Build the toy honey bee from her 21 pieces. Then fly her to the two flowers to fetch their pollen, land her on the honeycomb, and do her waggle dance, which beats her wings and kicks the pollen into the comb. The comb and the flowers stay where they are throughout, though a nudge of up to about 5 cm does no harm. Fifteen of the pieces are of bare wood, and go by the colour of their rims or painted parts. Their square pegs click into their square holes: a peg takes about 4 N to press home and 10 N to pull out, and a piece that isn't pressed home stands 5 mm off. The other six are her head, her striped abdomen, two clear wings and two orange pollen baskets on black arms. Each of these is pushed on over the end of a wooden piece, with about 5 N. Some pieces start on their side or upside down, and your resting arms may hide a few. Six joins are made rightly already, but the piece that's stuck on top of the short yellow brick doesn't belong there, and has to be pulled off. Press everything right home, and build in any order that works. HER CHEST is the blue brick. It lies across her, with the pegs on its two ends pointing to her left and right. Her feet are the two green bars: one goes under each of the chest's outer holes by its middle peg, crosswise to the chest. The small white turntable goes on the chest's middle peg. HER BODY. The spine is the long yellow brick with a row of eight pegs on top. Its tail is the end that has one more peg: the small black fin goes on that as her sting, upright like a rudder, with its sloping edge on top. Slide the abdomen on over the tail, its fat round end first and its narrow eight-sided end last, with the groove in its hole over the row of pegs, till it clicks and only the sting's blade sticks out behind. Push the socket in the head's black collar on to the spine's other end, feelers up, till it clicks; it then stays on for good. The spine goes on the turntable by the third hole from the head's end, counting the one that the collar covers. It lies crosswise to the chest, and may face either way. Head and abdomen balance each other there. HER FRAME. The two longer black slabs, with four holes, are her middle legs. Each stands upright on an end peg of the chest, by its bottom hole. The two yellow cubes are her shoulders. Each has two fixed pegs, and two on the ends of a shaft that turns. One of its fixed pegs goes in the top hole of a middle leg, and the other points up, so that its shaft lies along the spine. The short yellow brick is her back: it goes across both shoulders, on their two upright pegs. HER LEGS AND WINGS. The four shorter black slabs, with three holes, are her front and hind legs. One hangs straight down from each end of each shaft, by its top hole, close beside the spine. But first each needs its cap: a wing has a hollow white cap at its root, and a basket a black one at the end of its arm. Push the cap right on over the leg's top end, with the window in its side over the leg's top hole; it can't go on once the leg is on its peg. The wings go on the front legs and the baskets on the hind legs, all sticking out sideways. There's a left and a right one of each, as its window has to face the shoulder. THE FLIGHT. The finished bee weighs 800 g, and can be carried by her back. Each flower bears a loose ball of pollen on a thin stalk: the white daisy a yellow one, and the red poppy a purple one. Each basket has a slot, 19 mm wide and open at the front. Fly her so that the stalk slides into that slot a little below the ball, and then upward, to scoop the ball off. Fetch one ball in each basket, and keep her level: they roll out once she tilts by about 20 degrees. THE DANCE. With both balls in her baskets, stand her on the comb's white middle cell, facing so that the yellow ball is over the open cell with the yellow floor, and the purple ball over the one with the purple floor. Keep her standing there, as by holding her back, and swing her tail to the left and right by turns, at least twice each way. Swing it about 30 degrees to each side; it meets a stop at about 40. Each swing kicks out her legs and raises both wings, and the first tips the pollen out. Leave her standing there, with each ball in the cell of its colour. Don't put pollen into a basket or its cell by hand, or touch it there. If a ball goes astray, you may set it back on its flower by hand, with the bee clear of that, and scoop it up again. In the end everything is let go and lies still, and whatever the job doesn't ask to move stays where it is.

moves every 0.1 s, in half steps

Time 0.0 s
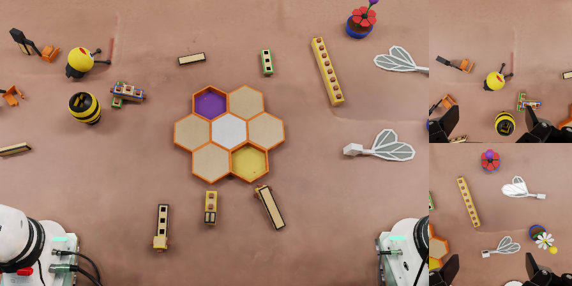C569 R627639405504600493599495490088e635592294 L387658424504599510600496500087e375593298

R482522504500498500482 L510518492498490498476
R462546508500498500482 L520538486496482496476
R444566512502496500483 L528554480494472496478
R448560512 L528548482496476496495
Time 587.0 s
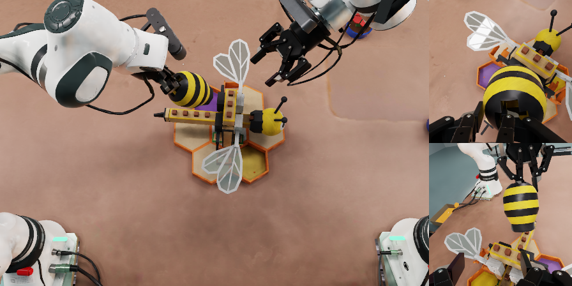C569 R524678362428556460463517591076e626593293 L475687364538590520550498413027e370590272

L566444480514518488490
L574440482514520486490
L562450484512516488490
L556456486510516490490
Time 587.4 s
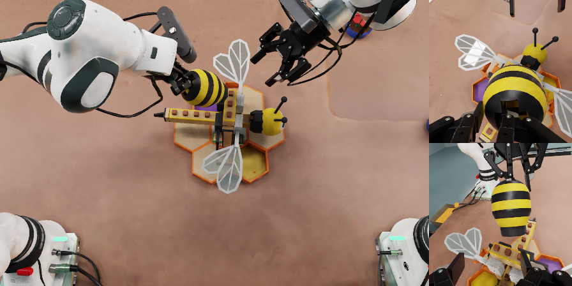C569 R524678362428556460463517591076e626593293 L484681362545586523543502410027e370590272

L550464490508514492490
L548466492508514492490
L546470492506512492490
L540472494506510494490
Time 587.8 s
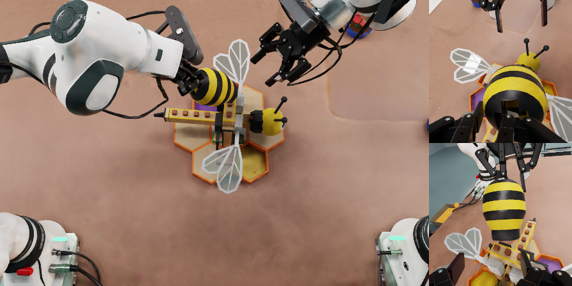C569 R524678362428556460463517591076e626593293 L490678361549584524538504407027e371590273

L534474494504508494490
L532476496504508496490
L530476494504508496490
L530476494504506496490
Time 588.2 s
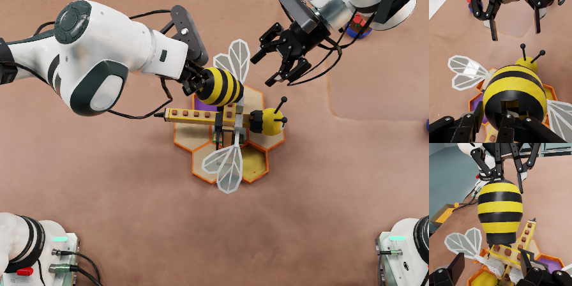C569 R524678362428556460463517591076e626593293 L493676360551583524535505407027e372590274

L528476494504506494490
L524478494502506496490
L518482496
L512484496
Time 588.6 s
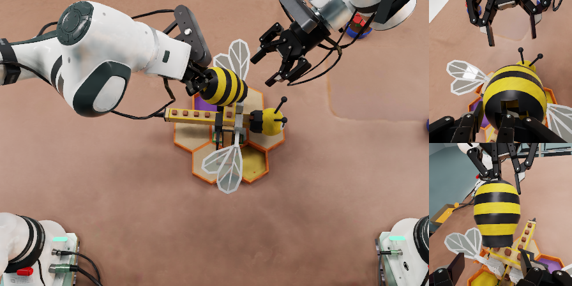C569 R524678362428556460463517591076e626593293 L495675360552582524534506406027e373590274

L510484496
L510484496
L510484496
L508486496
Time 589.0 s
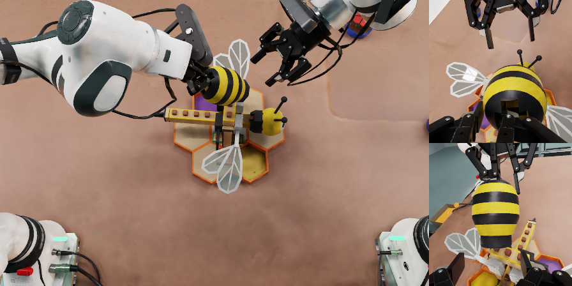C569 R524678362428556460463517591076e626592293 L496674360553582524533506406027e373590274

L504492498
hold
L496500500
L496502500
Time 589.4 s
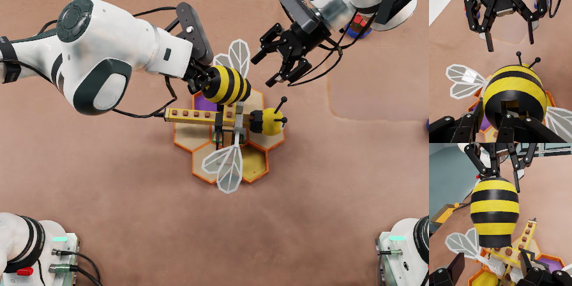C569 R525678361428556460463517591076e626592293 L497673360553581524533506406027e372590275

hold
hold
hold
hold
R486506494504504500500
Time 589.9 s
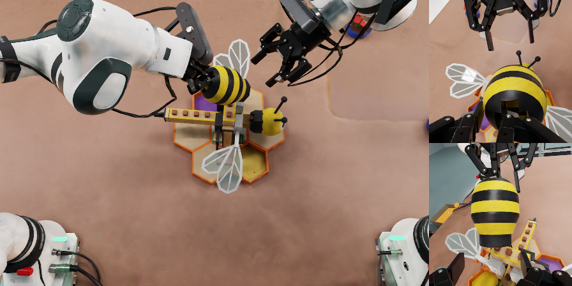C569 R524678362428556460463517591076e626592292 L496673360553582523533506406027e372590275

R474512486506506500500
R464520480506506500500
R458524474
R460526474
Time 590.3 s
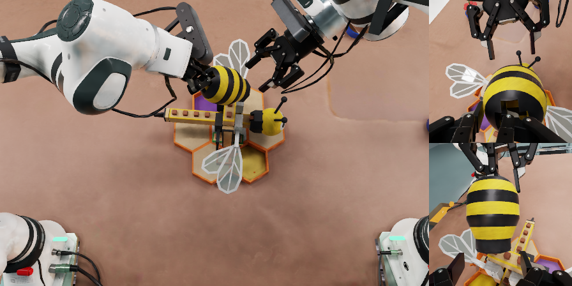C569 R520681359427558463466515593076e625592291 L496673360553582523533506406027e372590275

R464524480
R470520486
R472518492
R474516496
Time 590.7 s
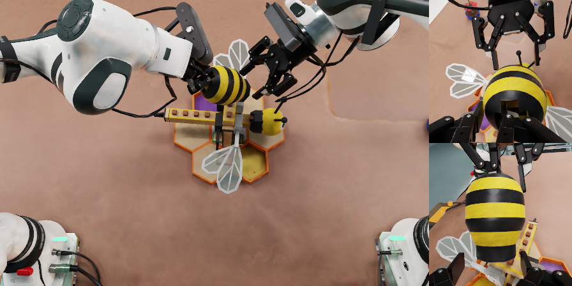C569 R517684356427558464466515593076e625592291 L496673360553582523533506406027e372590275

R474516496
R474516498
R472518498
R470520498
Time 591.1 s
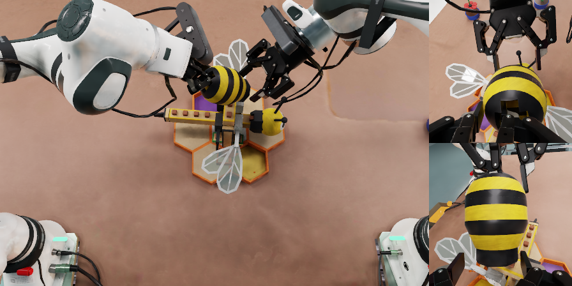C569 R516684355427559464467515593076e624592290 L496673360553582523533506406027e372590275

R474518500
R478516502
R480514506
R482512508
R482512508
R482512508
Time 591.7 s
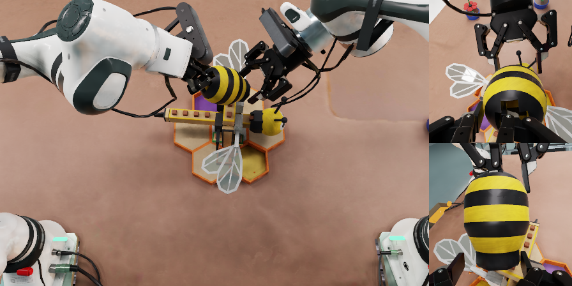C569 R515685355427558465467515593076e624592291 L496673360553582523533506406027e372590275

R482512508
R484508508
R488500508
R492496508
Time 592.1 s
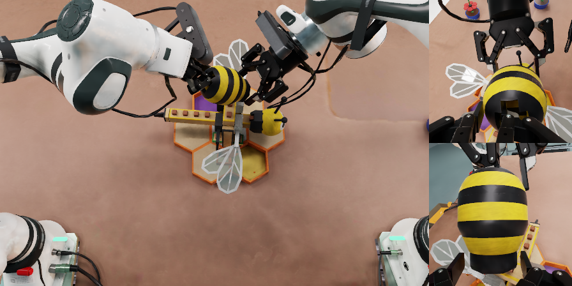C569 R513687355427558464466515593076e623593293 L496673360553582523533506406027e372590275

R498492506
R502494502
R504496498
R504498496
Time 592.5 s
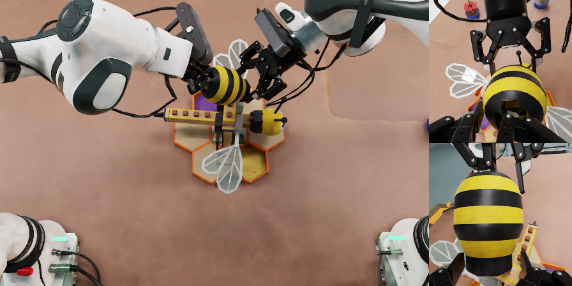C569 R512687356426557464466514593076e622593294 L497673360553582523533506406027e372590275

R504498496
R504498496
R504498496
R504498496
R504498494
R504498494
R504498494
R504498496
R504498496
R504498498
R504500498
R504500498
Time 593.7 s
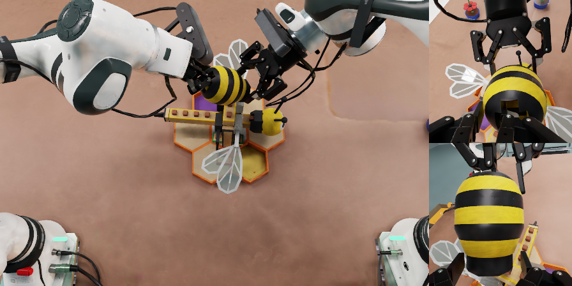C569 R512687356426557464466515593076e622593294 L497673360553582523533506406027e372590275

R504500498500500500460
R504500498500500500460
R504500498500500500460
R502498500500500500460
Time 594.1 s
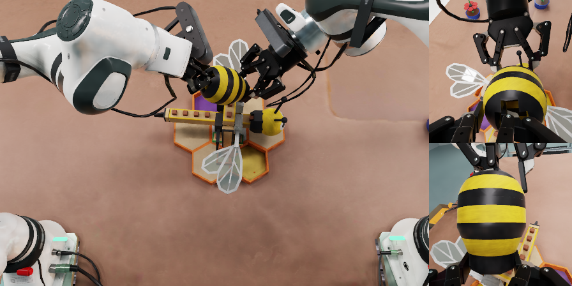C569 R512687355427557463465515593057e623593294 L496673360553582523533506406027e372590275

R500498500500500500460
R500498500500500500460
R500498500500500500460
hold
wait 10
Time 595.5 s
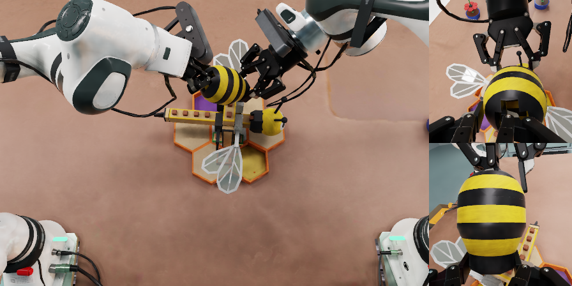C569 R512687355426557463465515593057e623593293 L496673360553582523533506406027e372590275

L500502498500500500514
L500502498500500500513
L500502498500500500513
L500502498500500500506
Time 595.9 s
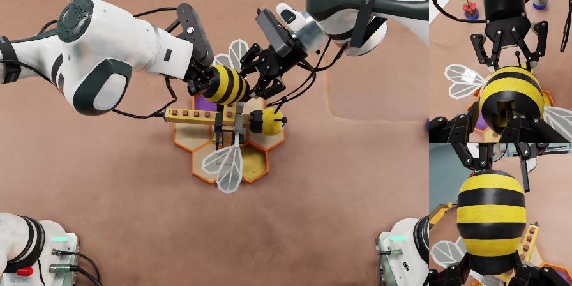C569 R512686355426557463465515593057e623593293 L497673359553582523532506405040e372590275

L496502504
L494502506
L494502508
L494502508
L494502506
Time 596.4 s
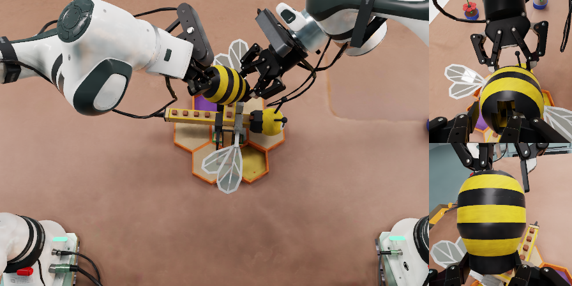C569 R513686355426557463465515593057e623593293 L497673359553582523532506406040e372590275

L496502504
hold
R530500506504500494490 L492488496
R560500512506500488490 L484476492
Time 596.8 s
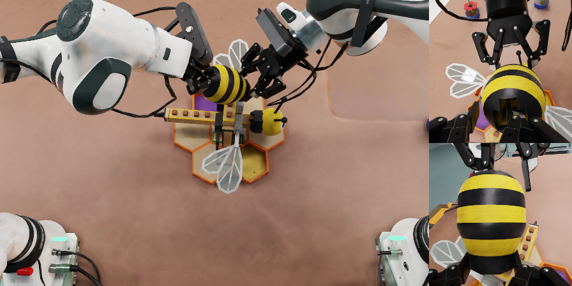C569 R514686356427558464465515593057e623593293 L496673360553582523533506406040e372590274

R582502514508500484490 L478466488
R600500514508500480490 L472458486
R606498512510502478490 L466456484
R604498510508502478490 L466458488
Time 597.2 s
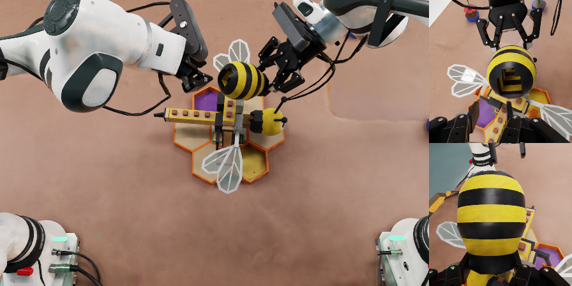C569 R526686360432565466466513593057e626592289 L494668358554581523532505405040e368590272

R602498508510502478490 L468466490502502502500
R604500508510500478490 L472474492504506504500
R600502508508500480490 L476482494504510506500
R600502510508500480490 L484496496508520508500
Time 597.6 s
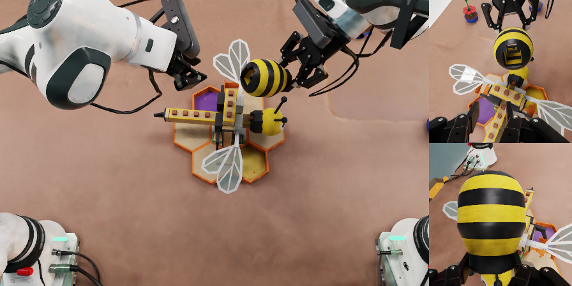C569 R540686362438572469467512594057e630590284 L491664356554582521530505405040e365590270

R602502512508502478490 L492506500510528510500
R598502512508502478490 L502510500510530512500
R598500512510502478490 L510514498508534512530
R600500510510500478490 L518516498508536512530
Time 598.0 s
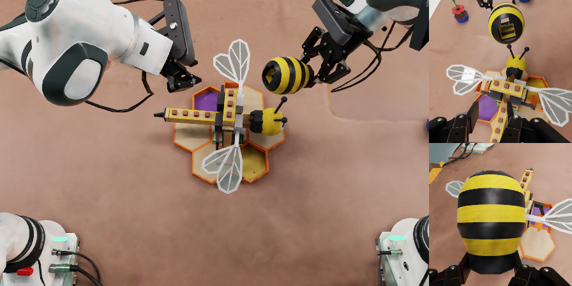C569 R555686365446579473468511594057e632589279 L489666356552584518516511402048e364590271

R598500510510500480490 L524516504508536510528
R598498510510502480490 L530518508506536510514
R600498512510502480490 L534520510506538512500
R598498512510502480490 L536518512506536512500
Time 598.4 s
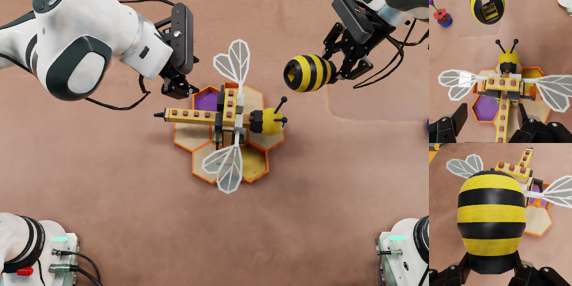C569 R569686367453585477469509595057e634589275 L490669355550586512498515401069e365590273

R568498506506500486490 L540522512508542514500
R540498502504500490490 L540524512510546514500
R518500498502500494490 L542528514510550516500
R510502498 L542530514512552516500
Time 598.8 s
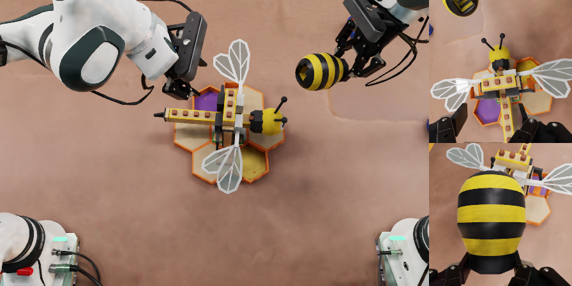C569 R575686368456587478470509595057e635589273 L492672355546588506478518404069e369590277

R508502498 L542530516512552516500
R508502498 L542530516512552516500
R506502498 L542530514510552518500
L540532514510554518500
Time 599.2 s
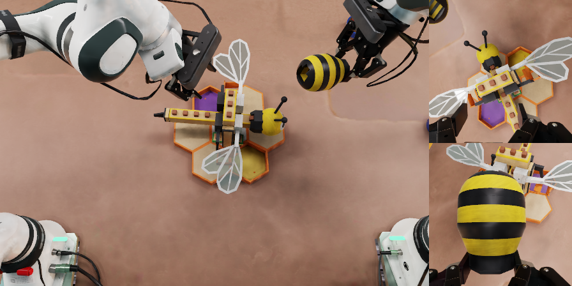C569 R576686368458588478470509595057e635589273 L495678355539592499449521416069e377590281

L540532516510554518500
L540532518512554518500
L540534518512552518500
L538534520514552518500
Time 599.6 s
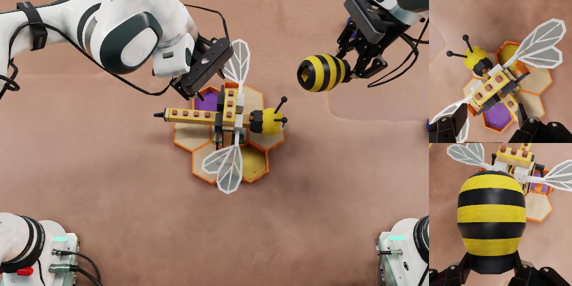C569 R576686367458588478470509595057e635589273 L498682355531595494428519434069e385591285

L536536520514552518500
L532536522516554520500
L530536524516554522500
L530536524518554522500
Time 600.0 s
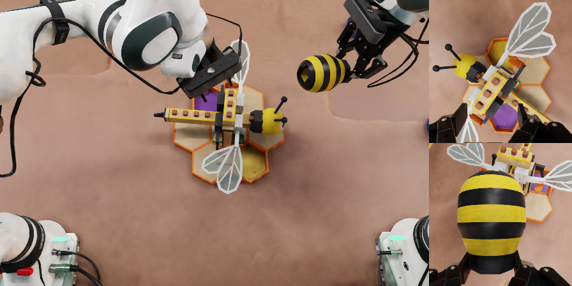C569 R576686367458588478470509595057e635589273 L501687355523597492412517456069e392593288

L530536524518554522500
L530538524518554522500
L526528522514538518500
L524526522512536516500
